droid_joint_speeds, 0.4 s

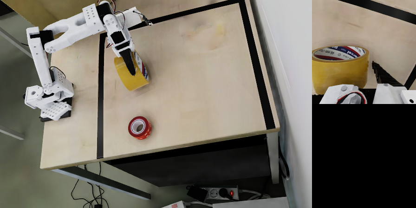R joints -16 27 -20 90 -87, 216 55 45, -12 -4 -99, -28 96 0, 113. Camera 481 -377 631, -30 43 -85, 94 -4 -35

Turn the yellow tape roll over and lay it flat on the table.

[0.00, -0.01, 0.02, -0.01, 0.00, 0.00]
